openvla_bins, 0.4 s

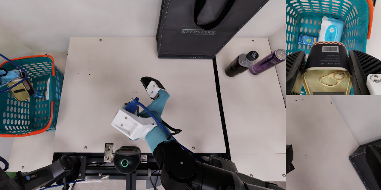R -20 1 446, -36 -58 74, 51 -78 -37, 94. L -499 -62 575, -7 -13 99, 97 -24 3, 53. Camera 838, 0 -27 -96

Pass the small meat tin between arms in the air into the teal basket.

128 128 128 128 128 128 255 100 148 154 106 132 140 31
